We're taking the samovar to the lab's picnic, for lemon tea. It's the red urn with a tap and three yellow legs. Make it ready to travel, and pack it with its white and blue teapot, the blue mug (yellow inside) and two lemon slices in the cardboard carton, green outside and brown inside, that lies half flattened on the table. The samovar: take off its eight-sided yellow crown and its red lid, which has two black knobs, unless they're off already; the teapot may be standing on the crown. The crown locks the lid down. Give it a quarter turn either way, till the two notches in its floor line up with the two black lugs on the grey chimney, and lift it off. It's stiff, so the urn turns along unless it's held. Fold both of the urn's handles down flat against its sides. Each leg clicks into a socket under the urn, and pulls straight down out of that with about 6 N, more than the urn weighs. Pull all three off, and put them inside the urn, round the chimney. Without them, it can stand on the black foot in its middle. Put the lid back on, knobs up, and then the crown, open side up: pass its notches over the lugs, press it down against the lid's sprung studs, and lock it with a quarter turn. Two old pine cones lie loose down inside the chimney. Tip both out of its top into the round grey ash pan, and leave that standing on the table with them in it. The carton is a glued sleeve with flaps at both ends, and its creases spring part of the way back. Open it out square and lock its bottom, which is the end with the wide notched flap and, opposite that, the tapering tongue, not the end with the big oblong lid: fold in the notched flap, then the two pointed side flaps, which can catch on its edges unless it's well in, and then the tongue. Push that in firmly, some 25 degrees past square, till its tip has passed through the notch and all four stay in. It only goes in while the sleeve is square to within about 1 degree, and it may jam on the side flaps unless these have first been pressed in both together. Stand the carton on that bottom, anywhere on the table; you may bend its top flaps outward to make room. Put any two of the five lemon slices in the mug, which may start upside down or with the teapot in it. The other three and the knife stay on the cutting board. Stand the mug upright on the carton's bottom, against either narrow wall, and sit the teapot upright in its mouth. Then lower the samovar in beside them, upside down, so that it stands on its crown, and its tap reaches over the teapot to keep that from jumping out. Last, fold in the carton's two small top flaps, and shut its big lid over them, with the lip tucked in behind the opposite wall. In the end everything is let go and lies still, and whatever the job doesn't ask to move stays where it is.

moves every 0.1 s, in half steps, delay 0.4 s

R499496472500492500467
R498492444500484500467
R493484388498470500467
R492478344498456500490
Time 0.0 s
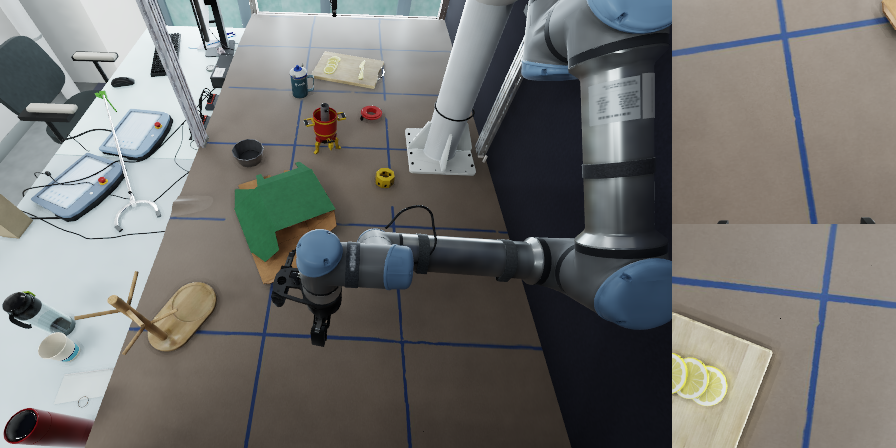C555 R500705725504600501492500600088 L498699320503600498520502598088

R490474308498448500474
R487470286498442502490
R487468272498438502500
R486466268498436502500
R488466264496436502500
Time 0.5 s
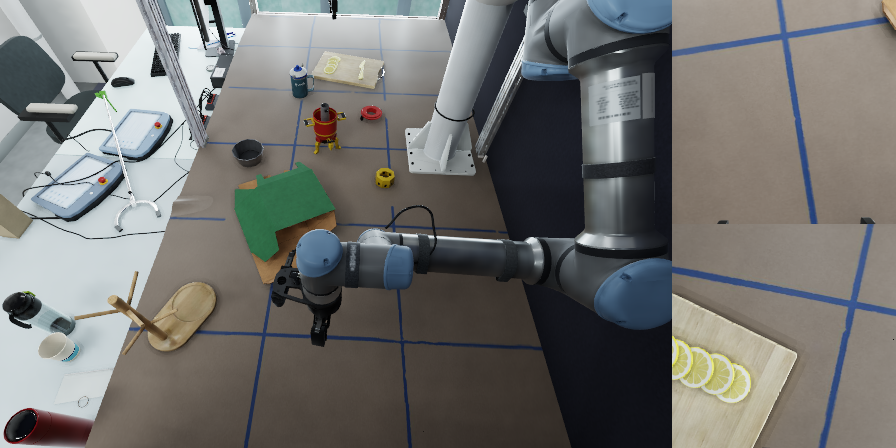C555 R499704714504600501482500598060 L498699320503600498520502598088

R488466264496436500500
R488466264496436500500
R488466264498436500500
R490466264498434502500
R490466264498434502500
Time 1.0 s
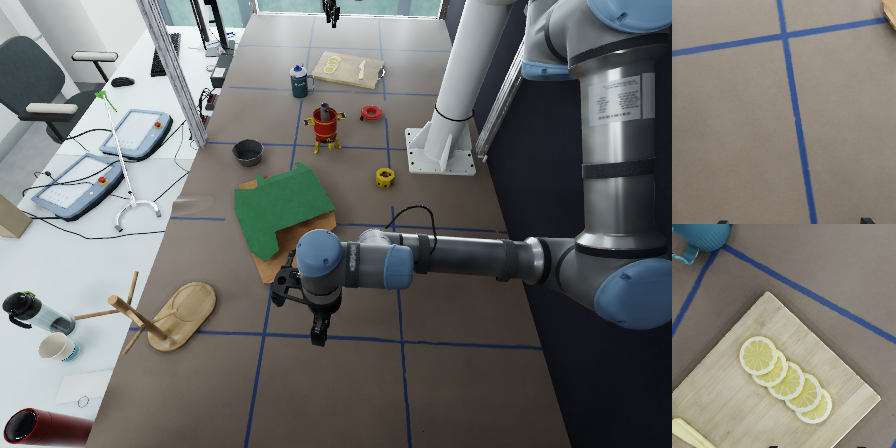C555 R497699681503600501452501588055 L498699320503600498520502598088

R490466264498434502500
R490466264498436502500
R490466264498436502500
R490466264498436502500
R490466264498436502500
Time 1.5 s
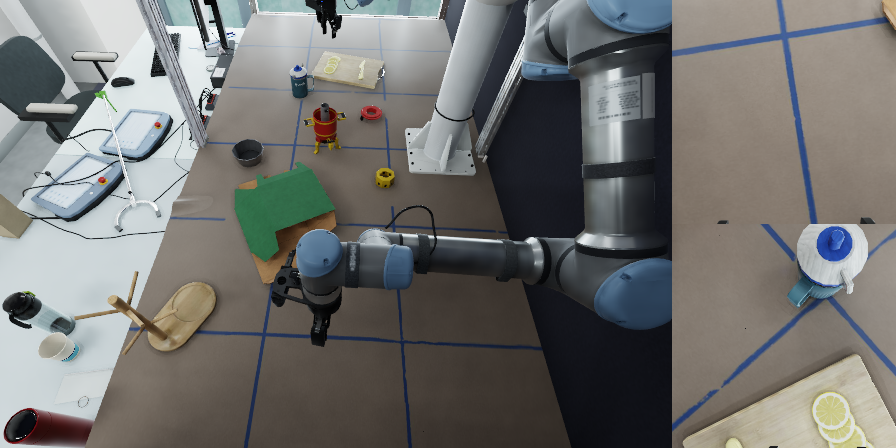C555 R495694646503600501426502567055 L498699320503600498520502598088

R488466264498436500500
R488466264498436500500
R488466264500436500500
R488466264500434502500
R490466264500434502500
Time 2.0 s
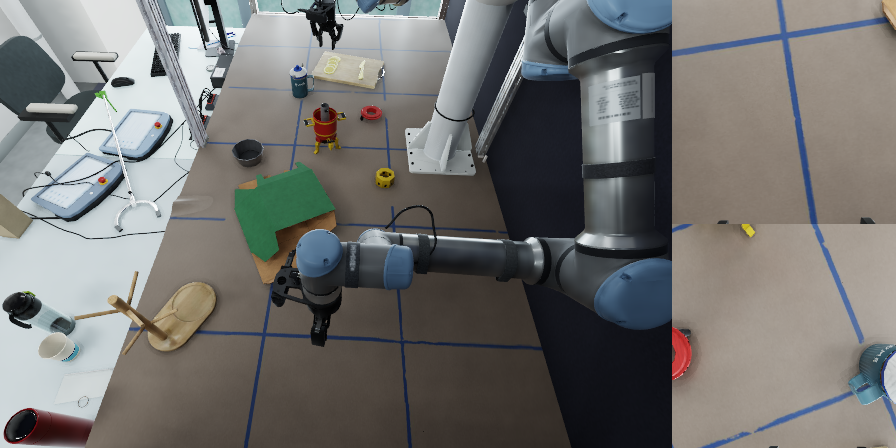C555 R493689611502600500408501539055 L498699320503600498520502598088

R490466264500434502500
R490464264498436502500
R493482270498438502500
R493498276498442500500
R499534322500456500500
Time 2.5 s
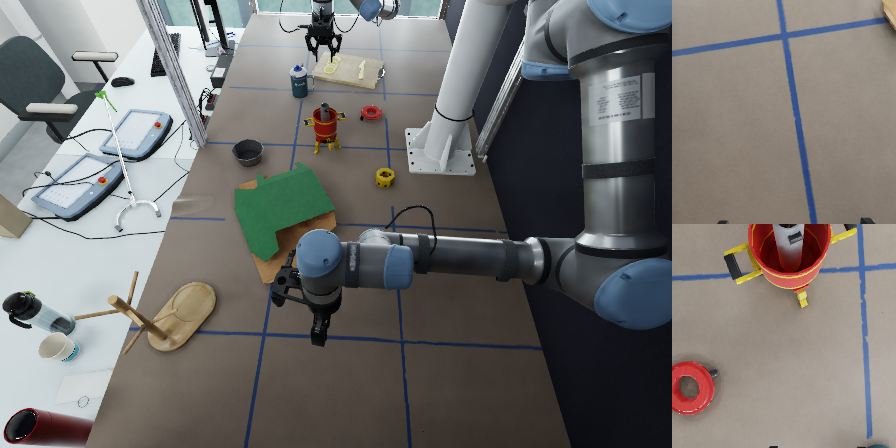C555 R491685576501600500400501506055 L498699320503600498520502598088

R502564364500470500500
R506570412500482500500
R506568444500490500500
R505548468
R503530482
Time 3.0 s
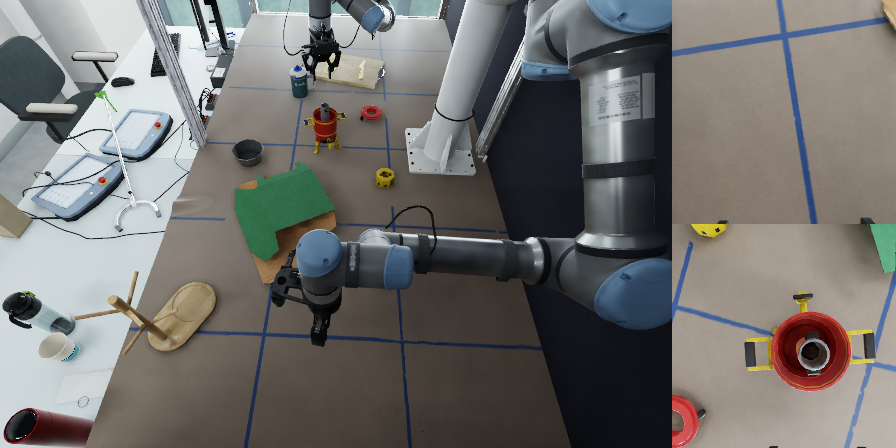C555 R489684543500600500403500476055 L498699320503600498520502598088

R502516490
R502508494
R502504498
hold
hold
